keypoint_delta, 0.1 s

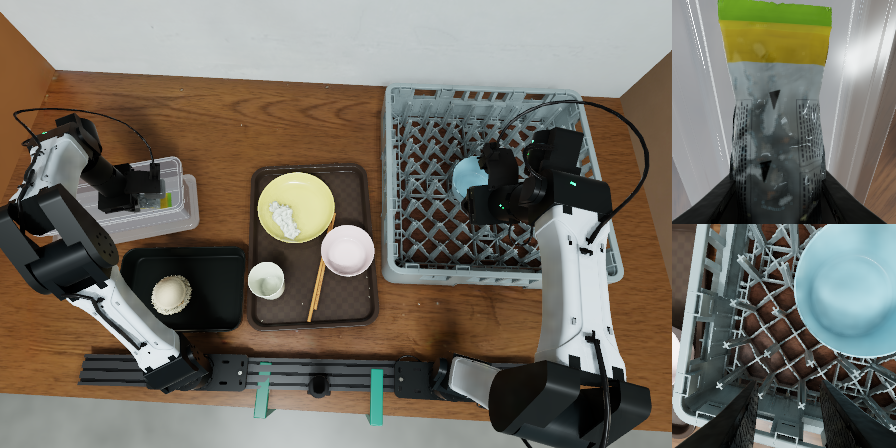R 271 631 276, -16 91 38, 98 11 16, 37. L -465 786 344, 0 100 -1, 21 -1 -98, 32. Camera 841, 1 94 35, 100 -1 0

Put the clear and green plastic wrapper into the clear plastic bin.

R470512484483501486506498514 L500500500503500486497500514
